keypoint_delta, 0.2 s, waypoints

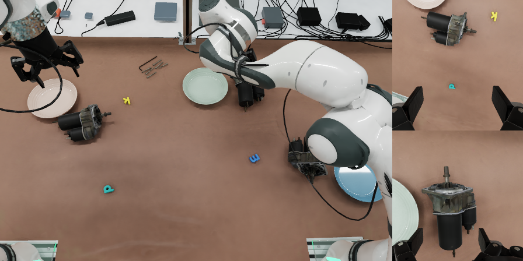R 196 801 681, 42 90 9, 90 -42 -8, 81. L -348 577 445, 0 100 -1, 90 1 43, 88. Camera 951, 3 89 46, 100 -3 0

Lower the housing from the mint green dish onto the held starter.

R497508495489502495499503493 L500500500504500502496500498
